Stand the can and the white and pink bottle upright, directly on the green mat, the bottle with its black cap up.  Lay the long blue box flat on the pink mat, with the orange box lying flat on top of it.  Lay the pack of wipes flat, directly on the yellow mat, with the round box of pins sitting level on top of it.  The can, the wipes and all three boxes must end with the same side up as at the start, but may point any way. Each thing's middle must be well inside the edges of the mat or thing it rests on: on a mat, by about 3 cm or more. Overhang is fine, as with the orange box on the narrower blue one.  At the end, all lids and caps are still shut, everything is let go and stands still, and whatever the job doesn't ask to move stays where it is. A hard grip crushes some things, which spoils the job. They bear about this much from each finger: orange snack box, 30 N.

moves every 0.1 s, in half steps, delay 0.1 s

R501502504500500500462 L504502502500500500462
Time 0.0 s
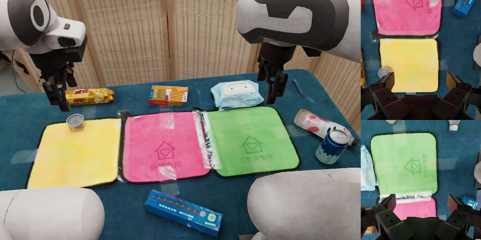C549 R552623382500600498504498400085e559536265 L426620374502600500509499400085e435536256

R503506508500500500462 L509504507500500498462
R509514521500498502465 L522512517500500498465
R516520532499498504475 L531516524501498496474
R523526545499498506484 L542522532501498496484
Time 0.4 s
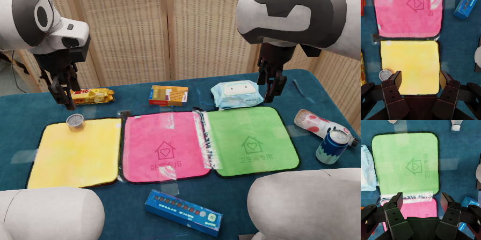C549 R553625384499600498505498400058e559535268 L429622376503600500509500400058e434536258

R524530549499498506493 L548524536501500494494
R524534553499498506500 L553528541501500494500
R523534555499498506500 L555528543501498492500
R523532555499498506500 L553526541501498492500
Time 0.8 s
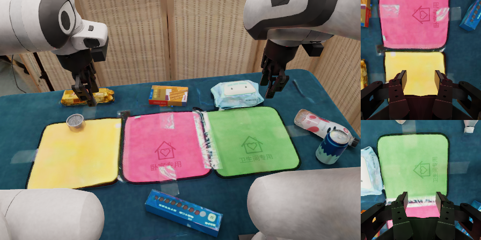C549 R558631394495600498506498400047e560531281 L439627383507600501509500400047e434532267

R523532555499498506500 L553526541501498494500
R523532555499498508500 L553526541501498494500
R523534555499496508500 L555528541501498494500
R525532556499496506500 L553528541501498492500
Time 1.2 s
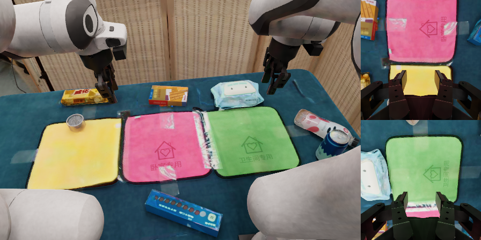C549 R563638405490599497508498400047e560529297 L450633391512599501511500401047e434530278

R523534555499498506500 L553528541501498492500
R521532555499498506500 L555526541501500492500
R523534555499498508500 L555526541501500494500
R523532555501498506500 L555526541501498494500
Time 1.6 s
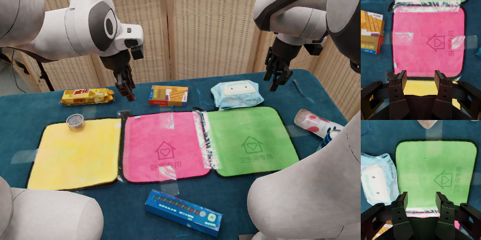C549 R568645416486599496510498400047e560530312 L461638399517598502511500401047e435529290

R523534555501496506500 L553528541501498494500
R524534553499496506500 L553528541501498492500
R523534555499498508500 L555528541501498492500
R525532556499498508500 L555528543501498494500
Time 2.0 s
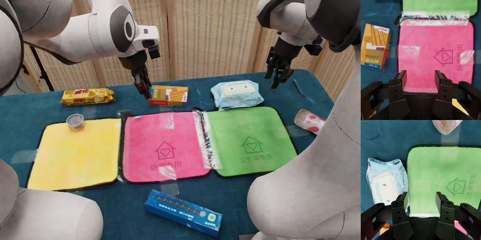C549 R572652427482598496512499401047e561533326 L473644407522598503512500401047e437529302

R525532554499498508500 L555528543501498494500
R524532553499498506500 L555526543501500492500
R523534555499496506500 L553526541501500492500
R523532555499496506500 L553528541501498494500
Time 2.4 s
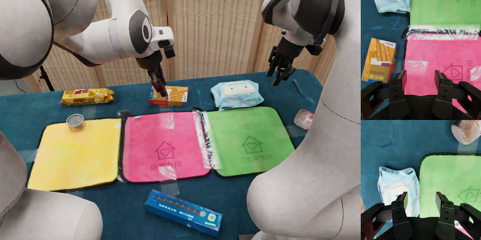C549 R578659438478597496513499401047e562540340 L484650416526596504513500401047e439532314

R523532555499498508500 L555528541501498494500
R524532551499498508500 L555528541501498492500
R520530549499498508500 L553526541501498492500
R517526542 L553528541501500494500
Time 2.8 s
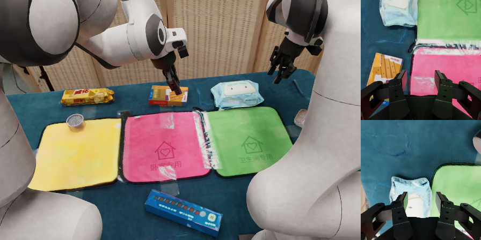C549 R582665447474596495515499401047e564547350 L494655423530595505514500401047e442536324

R513520538499498504500 L555528541501500494500
R508510519 L555528543501498492500
R503504506 L553528543501498492500
R498500498 L553528541499498492500
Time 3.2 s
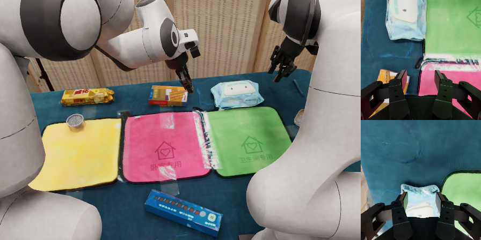C549 R585669454472596495516499401047e567554357 L506662432535593506515500401047e446543335

L552524539499498494500
L533516526
L526512521500500498500
L522510519500500498500
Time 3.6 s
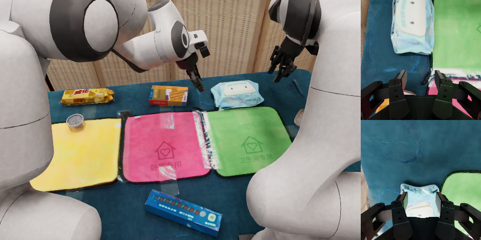C549 R585669454471596495516499401047e567554357 L515666438539592506516499401047e449550343

L526514521501500496500
L522514517
L511506509
L509502507
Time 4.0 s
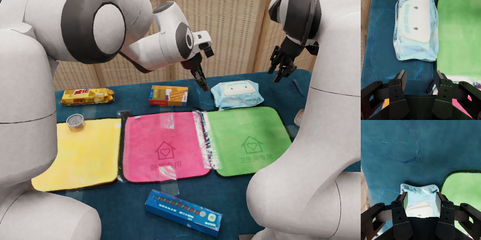C549 R585669454471596495516499401047e567553357 L519668442540591506515499401047e450553346

L509504507500500498500
L513508510
L513510510
L513506510
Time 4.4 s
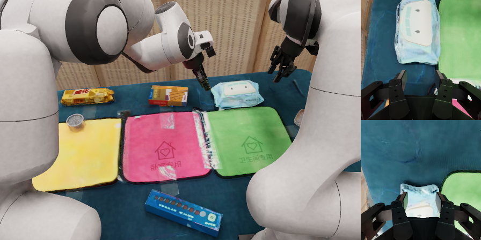C549 R585669454471596495516499401047e567553357 L521669443541591506516499401047e451554347

L511506509500498498500
L505504507
L500504502
L500500500
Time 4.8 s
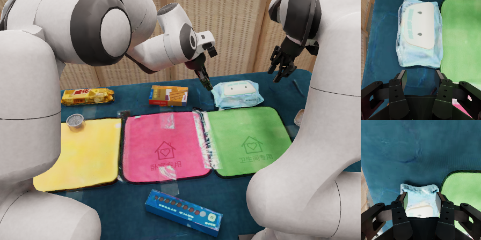C549 R585669454471596495516499401047e567553357 L522670444542591506516499401047e452556349

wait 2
R500508500 L500508502
R502518500 L500516502
R502540500 L502538502
R502558502 L503554504500502500500
R500568502500502500500 L503564506
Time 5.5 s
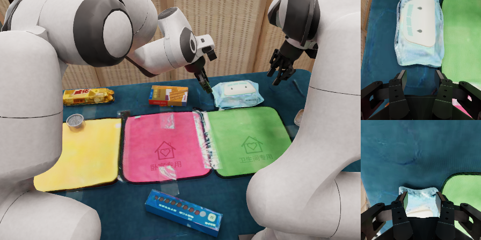C549 R585673454471596495516499401047e567555358 L522673444542591506516499401047e452557350

R501566504 L501562508502502500500
R501536504 L501532506
R499530504502502500500 L503528504
R496530501 L505530505498502498500
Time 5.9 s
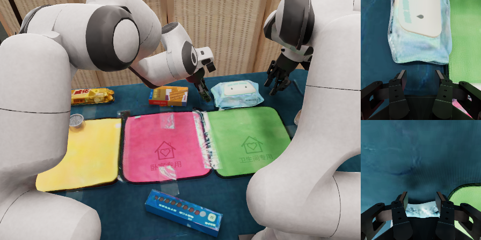C549 R585686454471596495515499401047e568560363 L522686445541591506515500401047e453564355

R496536499 L504536502
R488526500 L513524506
R482508502 L521506507
R480504499 L524504505
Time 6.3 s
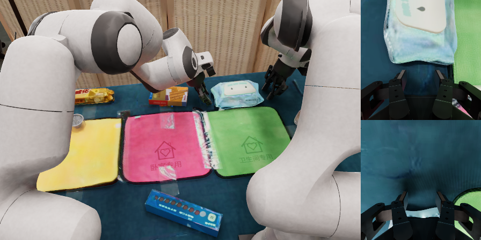C549 R583691454471596496514500401047e568562365 L524691446542590505514499401047e454568358

R484506496 L516510502
R484504498 L512504503
R480500497 L516500504
R476500497 L518500504
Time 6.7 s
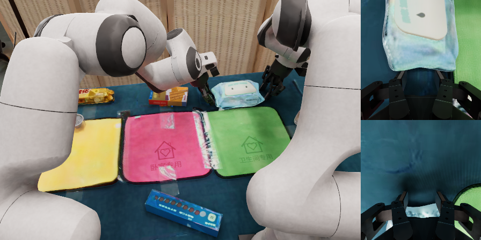C549 R581692453471596496514500401047e567562364 L527692446542591505514499401047e456570358

R474500495 L522500505
R474500495 L524500505
R474500495 L522500505
R476500495 L520498503
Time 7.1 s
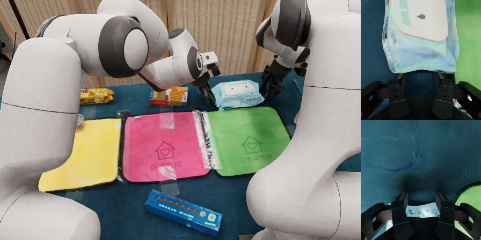C549 R581691453472596497513501401047e567561364 L527692446541591505514499401047e456570358

R476500495 L520498503
R476500495 L520498503
R476500495 L520498503
R476500495 L520498503
R476500495 L520498503
R476500495 L520498503
R476490495 L520488503
R476480495 L520478503
R474464495 L520460503
R475452493 L518448500
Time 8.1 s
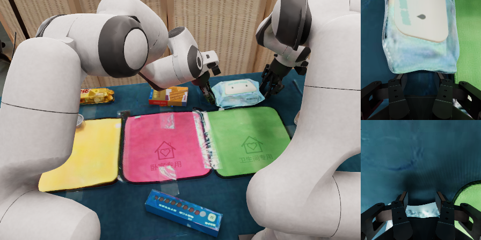C549 R581689454473596498513501401047e566560363 L528690447541591505514499401047e456569358

R475452493 L518448500
R477458493 L520454501
R477480491 L520474501
R477494491 L518490498
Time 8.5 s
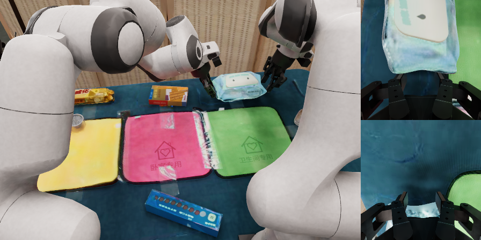C549 R580680454472596498513501401047e566556360 L528681447541591505514499401047e455565355

R475502493 L518498500
R476500495 L520496503
R478498497 L520492504
R478498495 L522494503
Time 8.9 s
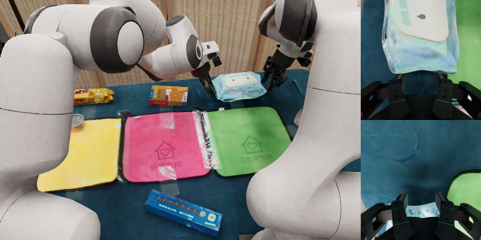C549 R580680453472596497513501401047e566555359 L527681446541591505514499401047e455564354

R478498495 L522494503
R478498495 L520494503
R472496495 L516492502
R467496492 L510490499
R454490482 L497484492
R442484477 L486480484
R429478469 L473474476
R424478466 L465472471
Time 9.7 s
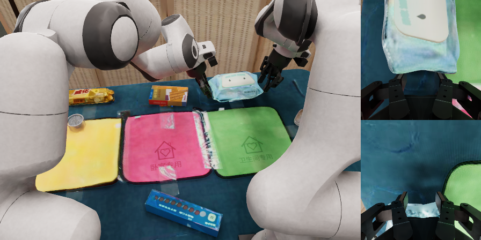C549 R576679452472596497513501401047e564554358 L523680444541591504514499401047e453561353

R418478461 L462470469
R420476462 L462470469
R420476462 L464470469
R420478462 L464472469
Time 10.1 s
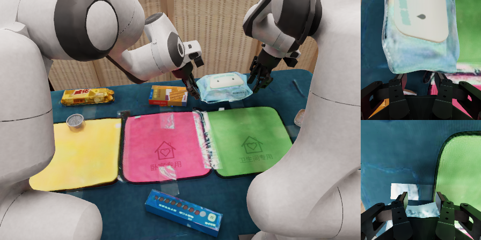C549 R563674445472596497514501401047e560547351 L510675437541591505514499401047e446552346

R420482462 L462476469
R420484462 L461478471
R418490461 L462482469
R418492461 L462486469
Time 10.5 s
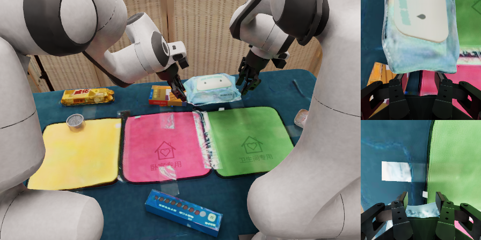C549 R550670438472596497514501401047e557542344 L497671431541591505514499401047e441545340

R416496461 L460490469
R418498461 L459490471
R416498461 L460492469
R418498461 L462492469
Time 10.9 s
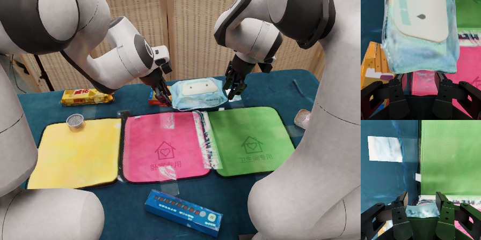C549 R537670431472596497514501401047e553539339 L484671424541591505514499401047e437541333

R418498461 L462490469
R418498461 L461490471
R416498461 L460490469
R416498461 L459492471
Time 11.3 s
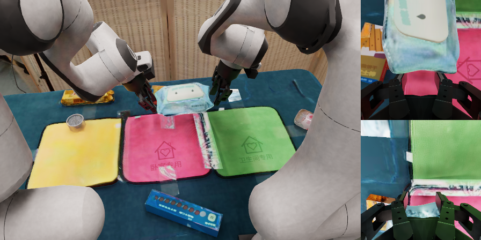C549 R524670425472596497514500401047e551537335 L471671417541591505514499401047e435537327

R416498461 L459492471
R418496461 L461490471
R418496461 L462490469
R418496459 L462490469
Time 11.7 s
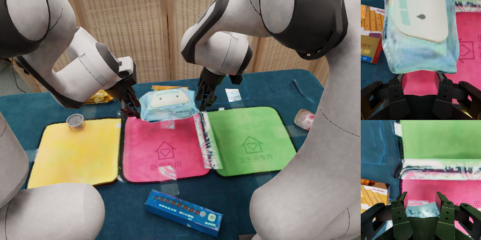C549 R511670418472596497514500401047e548536332 L458671410541591506514500401047e432535322

R416498461 L461492471
R416496461 L459492471
R416496461 L459492471
R418496459 L461492471
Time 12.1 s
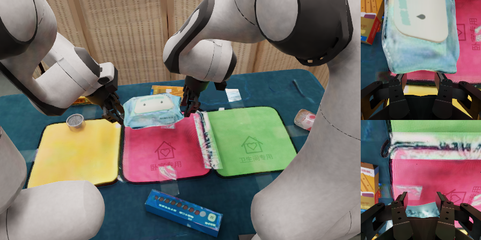C549 R498670411472596496514500401047e545535329 L445671403541591506515500401047e431533316

R418496461 L461492471
R416496461 L459492471
R416496461 L459492471
R416496461 L459494471
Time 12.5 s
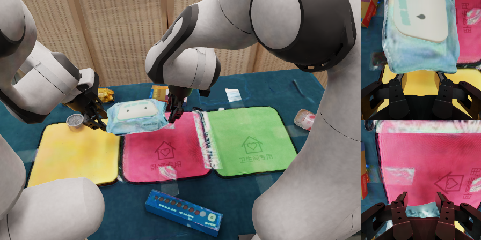C549 R485670404472596496514500401047e542535328 L432670397541591506515500401047e429531312

R418498461 L461494471
R416500461 L459496471
R416502461 L459500471
R416506463 L459504473
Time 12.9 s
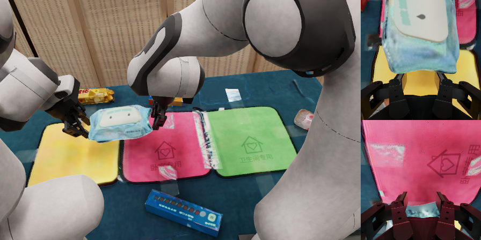C549 R472671397472596496514500401047e539536327 L420671390541591506515500401047e427531309

R418510463 L461508473
R418514463 L461512473
R418516463 L461514473
R418516465 L461514475
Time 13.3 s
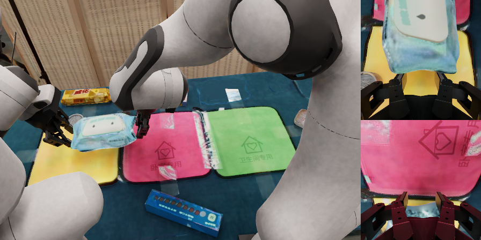C549 R460674391472596496514500401047e534538329 L407674383541591506515500401047e424531309

R420516466 L463514475
R420518466 L465516475
R429524469 L472524480
R440528476 L484528486
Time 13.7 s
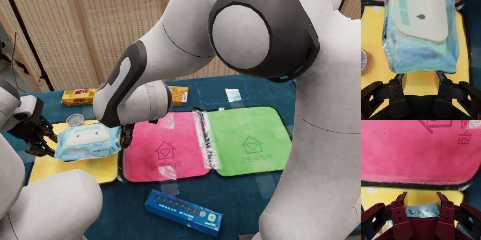C549 R448678384472596496514500401047e528541331 L395678376540591506515500401047e419532311

R459518487 L502518496
R469516492 L512518502
R471516492 L516518504
R471522490 L514526502
